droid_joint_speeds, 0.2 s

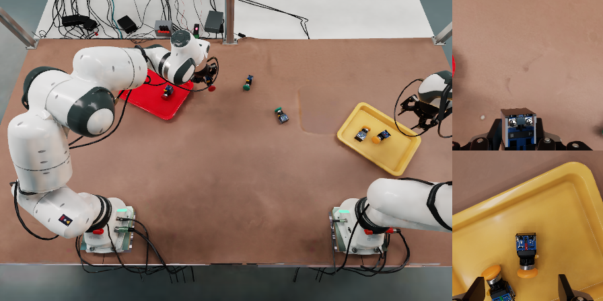R joints -19 -10 -12 -149 0 140 32, 371 -741 170, 0 0 -100, -88 -48 0, 72. L joints -32 36 -1 -99 2 154 -57, 629 115 112, 27 -19 -94, 34 -90 28, 36. Camera -76 14 1034, 34 1 -94, 1 -100 -1

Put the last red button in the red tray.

[0.00, 0.00, 0.00, 0.00, 0.00, 0.00, 0.00, 0.17, 0.41, -0.26, -0.02, -0.32, -0.11, -0.04, 0.49, 1.00]
